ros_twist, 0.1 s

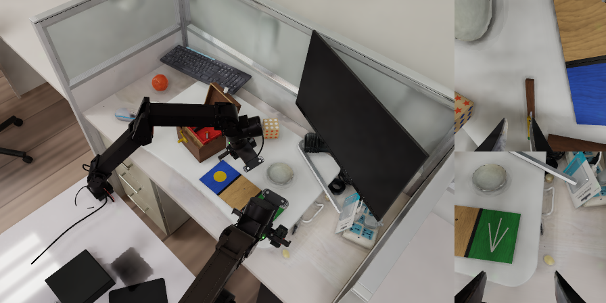R 250 -258 152, 70 10 -71, 14 -99 0, 63. L 425 1 71, 33 0 -95, -92 25 -31, 23. Camera -150 -491 1063, 43 43 -79, 71 -70 0

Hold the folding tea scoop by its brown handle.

right_twist: {linear: {x: 0.000, y: 0.000, z: 0.000}, angular: {x: 0.00, y: 0.00, z: 0.00}}
right_gripper: {position: 0.064}
left_twist: {linear: {x: 0.005, y: -0.028, z: -0.034}, angular: {x: 0.19, y: 0.11, z: -0.01}}
left_gripper: {position: 0.024}
